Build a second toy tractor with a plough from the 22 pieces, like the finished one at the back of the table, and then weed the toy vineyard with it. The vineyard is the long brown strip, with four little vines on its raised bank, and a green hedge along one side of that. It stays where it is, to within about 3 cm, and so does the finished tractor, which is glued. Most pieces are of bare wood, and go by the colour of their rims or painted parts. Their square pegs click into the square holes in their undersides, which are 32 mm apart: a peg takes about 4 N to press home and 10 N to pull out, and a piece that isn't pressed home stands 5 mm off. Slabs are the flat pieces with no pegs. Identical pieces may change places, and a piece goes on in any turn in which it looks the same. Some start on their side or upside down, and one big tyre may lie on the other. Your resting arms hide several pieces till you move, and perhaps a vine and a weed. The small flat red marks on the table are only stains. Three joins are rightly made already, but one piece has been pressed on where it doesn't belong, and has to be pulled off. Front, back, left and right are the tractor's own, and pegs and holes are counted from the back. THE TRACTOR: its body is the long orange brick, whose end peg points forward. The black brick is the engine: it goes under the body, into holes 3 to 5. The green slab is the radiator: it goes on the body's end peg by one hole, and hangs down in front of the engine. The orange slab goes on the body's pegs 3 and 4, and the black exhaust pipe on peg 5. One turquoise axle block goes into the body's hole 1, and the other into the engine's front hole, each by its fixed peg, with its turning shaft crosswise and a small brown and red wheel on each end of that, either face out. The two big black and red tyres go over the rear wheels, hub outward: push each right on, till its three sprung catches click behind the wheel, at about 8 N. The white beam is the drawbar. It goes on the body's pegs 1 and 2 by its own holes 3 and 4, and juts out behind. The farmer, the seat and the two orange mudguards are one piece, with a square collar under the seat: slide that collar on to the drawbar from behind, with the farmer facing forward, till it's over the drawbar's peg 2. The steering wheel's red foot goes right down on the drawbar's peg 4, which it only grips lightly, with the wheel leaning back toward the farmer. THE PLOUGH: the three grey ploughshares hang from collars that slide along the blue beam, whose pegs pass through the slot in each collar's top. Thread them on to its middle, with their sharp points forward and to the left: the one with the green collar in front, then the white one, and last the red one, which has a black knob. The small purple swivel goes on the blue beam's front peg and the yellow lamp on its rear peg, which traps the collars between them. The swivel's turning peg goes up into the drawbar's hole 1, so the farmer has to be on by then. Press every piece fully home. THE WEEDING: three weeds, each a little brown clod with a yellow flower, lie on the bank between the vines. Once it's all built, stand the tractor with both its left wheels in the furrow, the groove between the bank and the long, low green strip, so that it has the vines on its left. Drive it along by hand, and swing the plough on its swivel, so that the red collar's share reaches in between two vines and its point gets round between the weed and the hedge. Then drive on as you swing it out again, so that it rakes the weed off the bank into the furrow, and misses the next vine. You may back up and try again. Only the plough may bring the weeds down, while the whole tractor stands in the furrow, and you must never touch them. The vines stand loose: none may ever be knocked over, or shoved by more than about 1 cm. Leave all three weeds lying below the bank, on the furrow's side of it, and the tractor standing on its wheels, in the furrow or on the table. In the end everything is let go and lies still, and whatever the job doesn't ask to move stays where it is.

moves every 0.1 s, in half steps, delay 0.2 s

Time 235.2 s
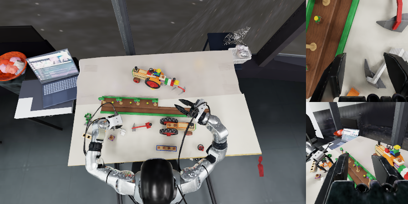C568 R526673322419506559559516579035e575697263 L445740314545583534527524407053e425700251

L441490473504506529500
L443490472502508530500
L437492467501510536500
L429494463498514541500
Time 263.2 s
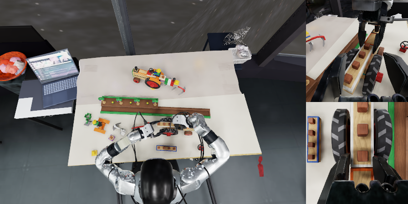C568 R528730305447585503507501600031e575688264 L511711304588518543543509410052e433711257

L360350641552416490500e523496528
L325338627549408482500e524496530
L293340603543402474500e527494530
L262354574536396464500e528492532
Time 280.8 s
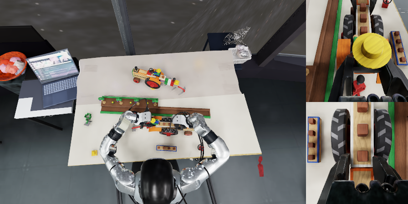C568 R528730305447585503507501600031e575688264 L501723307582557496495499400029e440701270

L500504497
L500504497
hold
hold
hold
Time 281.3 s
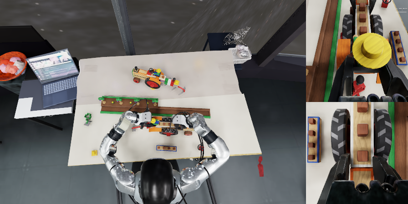C568 R528730305447585503507501600031e575688264 L501723307582558495495499400029e440701270

hold
L500502500497500502490
hold
L503502500
L506500501
L507500500
L507500500
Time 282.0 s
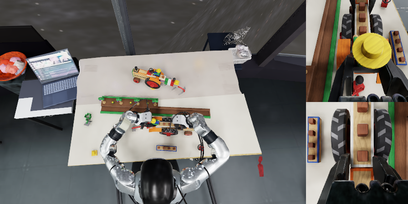C568 R528730305447585503507501600031e575688264 L502723307581558495495498400029e440701270

L509502499
L510502500
L512502499
L513502498
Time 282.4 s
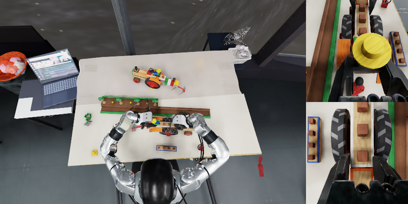C568 R528730305447585503507501600031e575688264 L502723307581558495495497400029e441701271

L516502498
L518502497
L513504498
R496500501 L510502497
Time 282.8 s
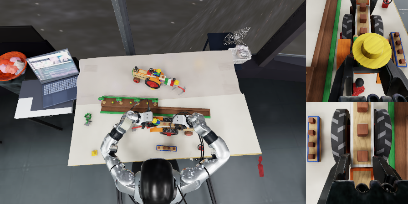C568 R528730305447585503507501600031e575688264 L503723307581559495496497400029e441701271

R494500502 L509502499
R494500502 L509502499
R493500500 L509502499
R493500500 L509502499
R493500500 L509502499
R493500500 L509502499
R493500500 L499502498
R493500500 L490502500
R493500500 L489500498
R494500499 L492502499
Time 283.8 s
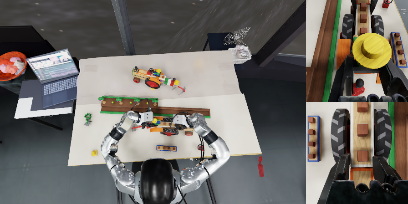C568 R528730305447585503507501600031e575688264 L503723307581559495496497400029e441701271

L488502501
L484500502
L484500502
L491500501
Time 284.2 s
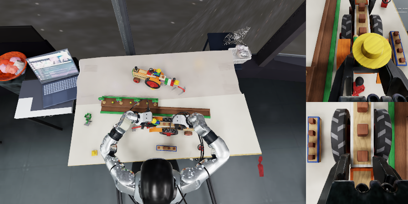C568 R528730305447585503507501600031e575688264 L502723307581558494495498400029e440701270

L500502503
L504500502
L506500501
L503502500
L503500500
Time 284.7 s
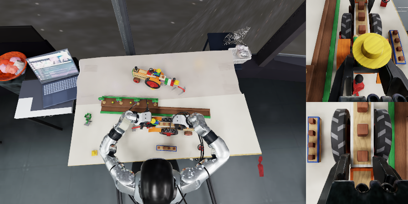C568 R528730305447585503507501600031e575688264 L501723307581558494495498400029e440701270

hold
hold
L502498503
L501494504
L501494504
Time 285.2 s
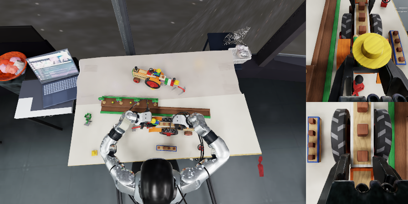C568 R528730305447585503507501600031e575688264 L501723307581558494495497400029e440701270

L501496504
L502496503
L501496502
L500496503
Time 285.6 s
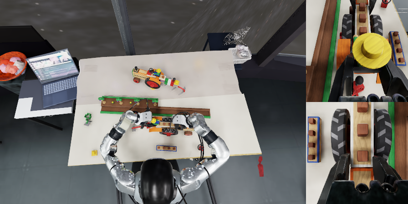C568 R528730305447585503507501600031e575688264 L502723307581558494495497400029e441700271

L500496503
L500496503
hold
hold
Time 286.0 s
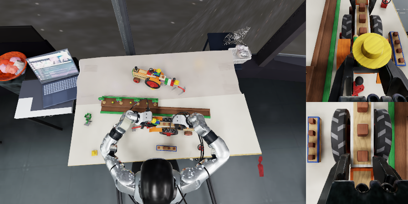C568 R528730305447585503507501600031e575688264 L502723307581558494495497400029e441700271

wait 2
L500502500
hold
L503504500
L504504499
L507504500
L509502499
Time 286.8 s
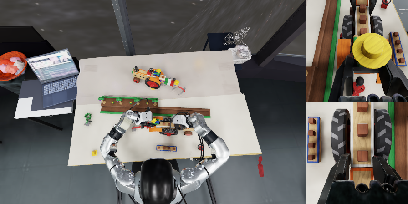C568 R528730305447585503507501600031e575688264 L502722307581558494495497400029e441700271

L509502499
L509500499
L512500499
L514500499
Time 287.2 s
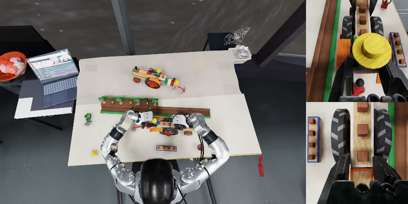C568 R528730305447585503507501600031e575688264 L503723307581558494495497400029e441700271

L512500499
L512502499
L509500499
L509500499
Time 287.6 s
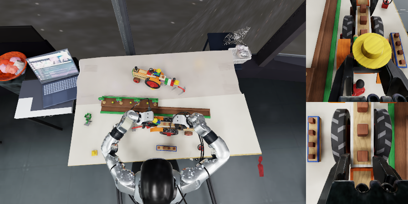C568 R528730305447585503507501600031e575688264 L504723307581559494495497400029e442700272

L504502499
hold
hold
hold
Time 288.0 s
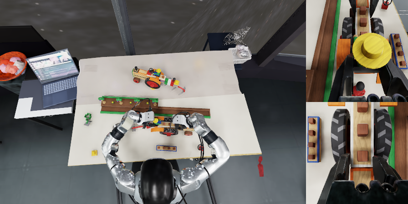C568 R528730305447585503507501600031e575688264 L505723307581559494495497400029e442701272

L514500499
L526500498
L533500498499500498490
L533500498
L532500499
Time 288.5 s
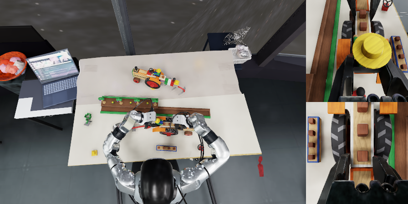C568 R528730305447585503507501600031e575688264 L508723307581558494494498400029e444701273

L527500500
L520500500
L510500500
L508500501
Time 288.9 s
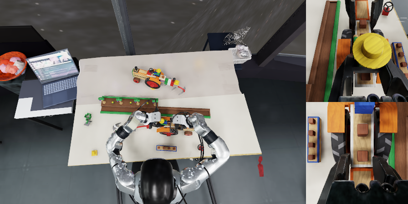C568 R528730305447585503507501600031e575688264 L514723307581558494494498400029e447701275

L511500502499498498490
L516500501
L516500501
L511500502
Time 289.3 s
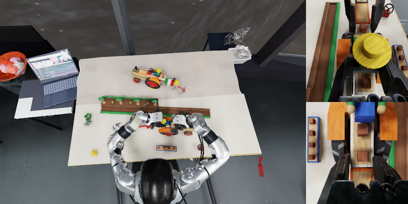C568 R528730305447585503507501600031e575688264 L516723307582557494494498400029e449702275

hold
hold
hold
hold
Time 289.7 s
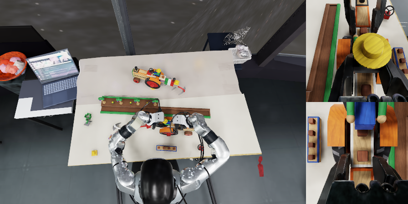C568 R528730305447585503507501600031e575688264 L518723306582557494494498400029e450702276

R499502498500500500514 L498500501500500500519
R499502498498500501509 L498500501500500500519
R498500497498498501505 L497498500500500500514
R496494501
R507480500 L480494500
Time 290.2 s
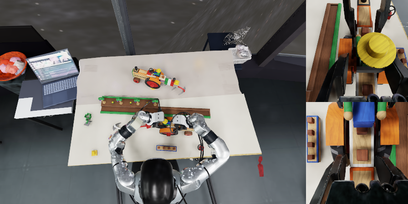C568 R528731305447585503508502600040e575689264 L518723307582557495495498400046e450702276

R517466500 L460490499
R526450498 L442482505501498494500
R529438499 L435474510503494490500
R522446489501502502508 L446464524508484484500
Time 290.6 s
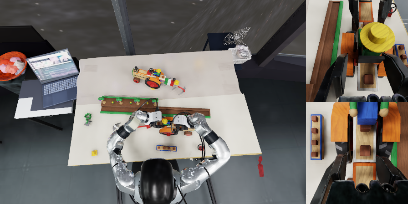C568 R530729304448585501507503600040e576687263 L513722308581558497497498400048e447701275

R514458482498502504508 L460454537513474481500
R510468476497504507505 L469452542516468478500
R507472475499502508500 L467452546518464480500
R506478474497504510500 L465454547516464481500
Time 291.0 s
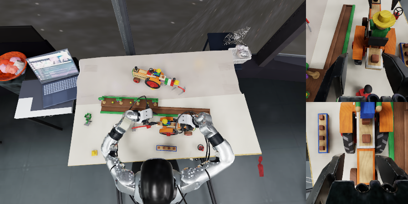C568 R535722302447585501509504600047e578683260 L504717313586551509509503400048e441701271

R505480476497502510500 L462454550516464481500
R506484478498502511500 L459456549514462482500
R508486480500502510500 L455458547515462484500
R506486481500504510500 L454460546515460484500
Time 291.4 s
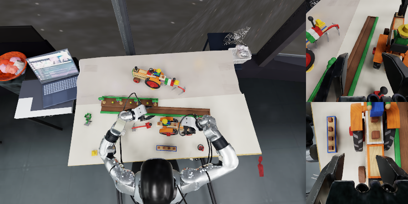C568 R537719298444583500511508599047e580681255 L498710323586539534532510406048e438702268

R507486483500504510500 L451462545513460483500
R508490484500504510500 L449464542513460483500
R511492487501504509500 L446466542511460485500e504522492
R511492487501504509500 L443470537510460483500e504524492
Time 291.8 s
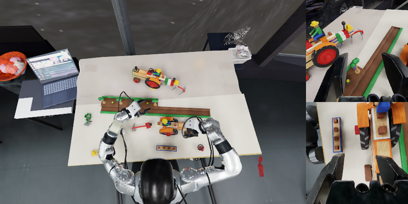C568 R539719294440580500514510598047e582679250 L490703332577528557556514418048e437704266

R513492488501506509500 L437472539509458486500
R515494489503506508500 L430476536508458487500
R515496489502506506500 L432480532507458485500
R517498490502506506500 L430488529504458485500
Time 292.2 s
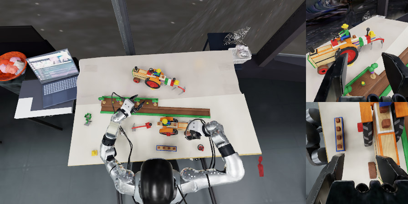C568 R542719292437578502517511598047e582676246 L480698339563517576575511435048e437708265

R520500490501506504500 L429490524504458485500
R524500492502508503500 L428494520502460486500
R525500494502508503500 L424498518501460484500
R527502493502510503500 L425504515499460486500
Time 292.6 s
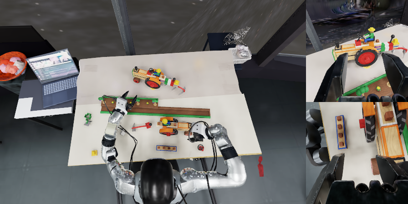C568 R545719289436576504520512597047e582673242 L467696345542510590590505458048e438710264

R528504494504510502500 L422510512497458485500
R531506495504510499500 L421518508495458486500
R531506495503508498500 L421520503493458487500
R533506494503510498500 L420526499492458486500
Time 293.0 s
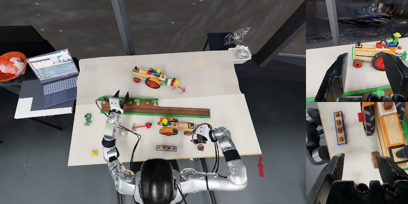C568 R549720288436576508525511596047e581670239 L454696348518507598598495482048e440713263

R535508494503510498500 L420530496491460487500e517518500
R537510493502510496500 L421538493489460488500
R537510493502510496500 L417540488487458489500
R540512493503508493500 L418542483486458491500
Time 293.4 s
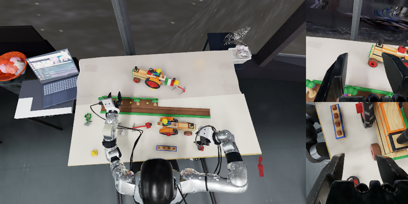C568 R554722286437577511529509595047e580668237 L441701348495511599598484507048e442716263

R540512491503508493500 L425546478486460491500
R531508495503506493500 L451532484489474495500
R531510492503506493500 L454534481488476497500
R533514491501506492500 L449540478486472495500
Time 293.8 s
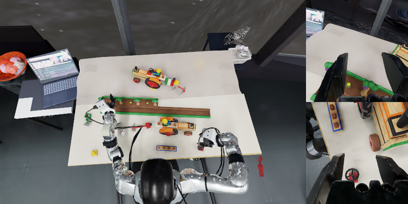C568 R560725285440579514532507594047e580668237 L427708345472520594592478533048e445718263

R531510492501506492500 L460532482488478497500
R531512492501504492500 L458536476488476497500
R535516490501504492500 L452542471485472496500
R530514490501504492500 L461532477489478498500
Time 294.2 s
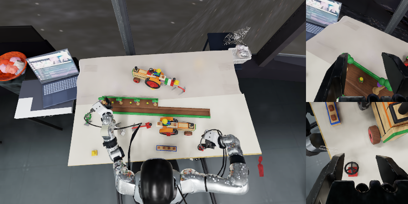C568 R563727283443580516534506594047e580667236 L419714342459529587584476548048e446719263

R529514489500504493500 L460536472486476498500
R532518486501504492500 L457542467485474496500
R532516489501504492500 L464536471486478498500
R529518486500502493500 L464536467486478498500
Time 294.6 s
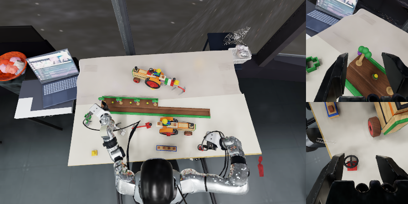C568 R567730282446582517535504594047e580668236 L412721337448538576574477562048e447720263

R531522485500500493500 L459540461483474497500
R528518484500500493500 L465534466484478499500
R527520483500500493500 L465536461483478497500
R528524480500500493500 L462540458483476497500
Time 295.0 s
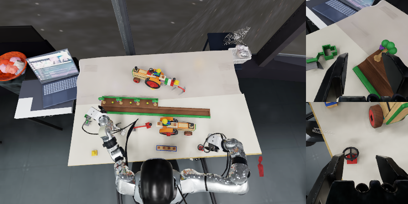C568 R571733280448584517535502594047e580669237 L405729331439547564562480575048e448720263

R525522484500500493500 L467532462484480499500
R523524481500500493500 L469532461484480499500
R522524479498498494500 L471530460484480499500
R520524480 L471530460484482499500
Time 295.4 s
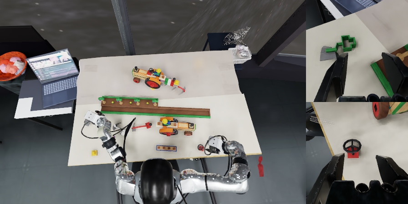C568 R574737278450585517533501594047e581670237 L400736324433556550550484585048e448721263

R518516484 L479520471488488501500
R517514485499500496500 L481514477490490503500
R514514485 L481508477491490504500
R512514486499498496500 L482506479494492505500
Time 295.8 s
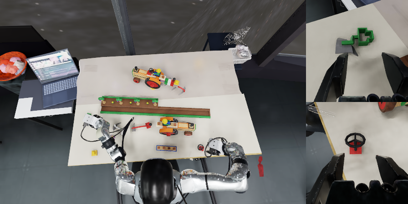C568 R575741276450585516531501595047e582672238 L396742318431562538540489591048e448721263

R512512486 L484500485495494506500
R513510488 L485500486495496506500
R513508488 L485502486494496505500
R513508488498500497500 L485498486495496506500
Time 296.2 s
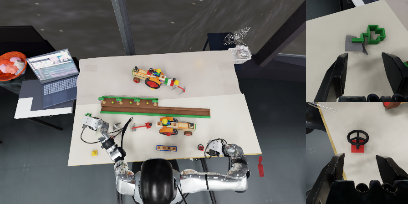C568 R575743274450586515530500596047e582673238 L394745315431565532535492593048e447721262

R512508486 L485500486494496505500
R512506489 L487496489496498505500
R511504492 L491494494497500507500
R511502492 L492488499499502508500e505500504
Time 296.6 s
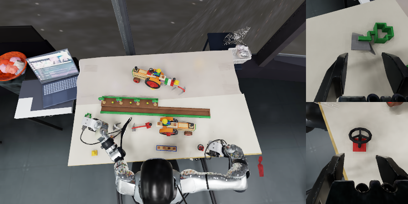C568 R576744273450586515528500596047e582674238 L393747312431566528532494595048e447721262

R511500492 L493488500499502508500
R511500492 L493486500499502508500
R511500492 L492482503500502510500
R509500496 L496488505500502507500
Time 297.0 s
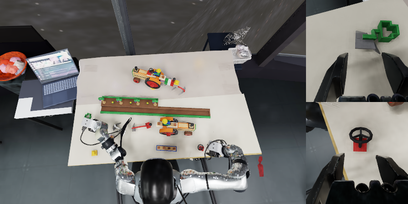C568 R576745273450586515528500596047e582674238 L392748311430567526530494595048e448721263

R506500498 L497494502
R504500499
hold
hold
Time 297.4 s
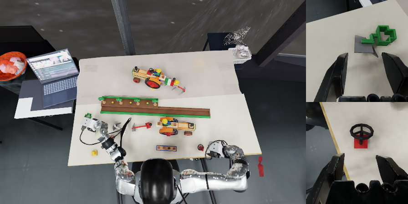C568 R577745272452586514529500596047e582674238 L392746312429565527531495595048e448721263

hold
R498500501e500500500
R496502501498498501500e501502502
R490504503497494502500e502504503
R482506503497490502500e502508506
R477508506498488504500e502512506
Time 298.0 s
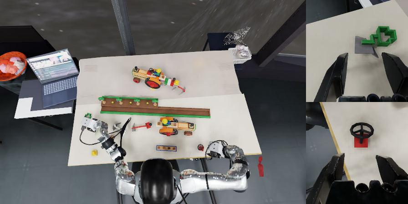C568 R577745272452586514529501596047e582674238 L392746312428564527531495595048e448721263

R473510507496484505500e505516506
R466512507496482505500e505520506
R467512509496482505500e505520504
R466512507497484507500e506524501
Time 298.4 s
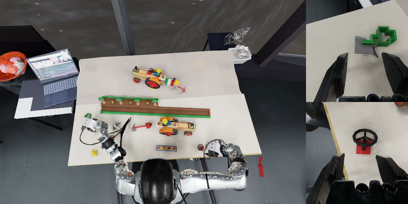C568 R573747273449585508523504597047e583676239 L392746312428564527531495595048e448721263

R465510510500484507500e506528498
R469502518504484505500e506526495
R469498522506486505500e505526494
R474494526509488506500e506526491
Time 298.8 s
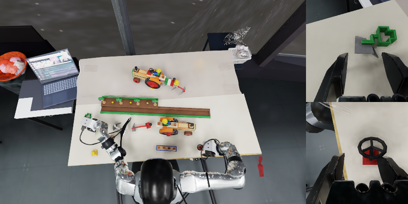C568 R569750271445584500515510598047e584680240 L392746312428564527531495595048e448721263

R479494522508492504500e503526488
R487492519507494503500e504526485
R493490517508498501500e503522480
R502488516509500499500e504520478
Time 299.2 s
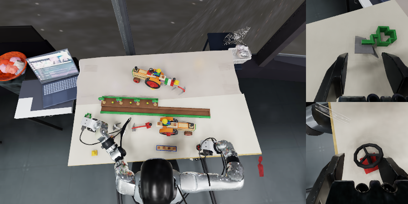C568 R565751273443582499511510599047e585685238 L392746312428564527531495595048e448721263

R509484516510504497500e501518474
R515482517511506495500e500516473
R521480515511508495500e500514473
R525478511510510493500e500510473
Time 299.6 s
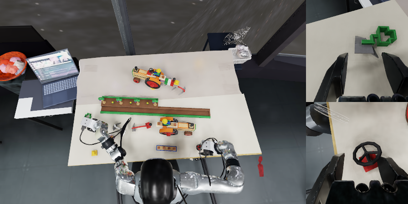C568 R566751273443582501514508599047e585689233 L392746312428564527531495595048e448721263

R530478508509512491500e499508471
R529478506509512491500e498506474
R529478506509510491500e498504477
R527480503509508491500e498502480
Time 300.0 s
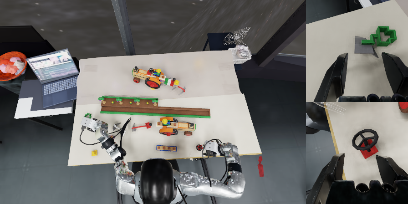C568 R572749273447584508522505597047e585691228 L392746312428564527531495595048e448721263

R524482502507508493500e499502481
R517484503505506494500e498502487
R509486506505504496500e499502491
R504492505e499502496
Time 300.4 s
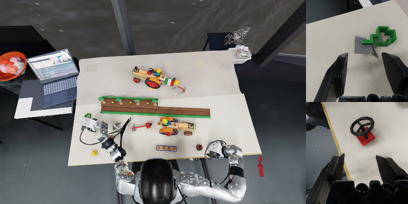C568 R577746272451586513529502596047e585691225 L392746312428564527531495595048e448721263

R501494504
R500496503
R500496503
R498496504
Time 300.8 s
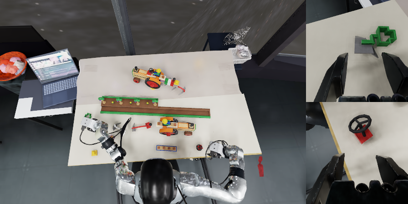C568 R578745272452587514530502595047e585691224 L392746312428564527531495595048e448721263

R498498504
R498498501
hold
hold
